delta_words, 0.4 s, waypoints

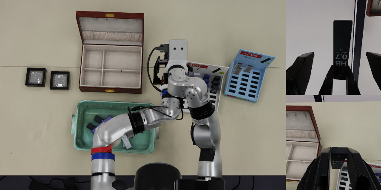R 87 1080 446, -6 58 81, 100 5 4, 19. L 86 1113 434, 4 10 99, -100 -4 5, 69. Camera 1367, 0 96 28, 100 0 0

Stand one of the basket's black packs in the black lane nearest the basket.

R right 1 tipaway 0 close 12 L left 6 down 1 near 24 tipaway 0 open 2
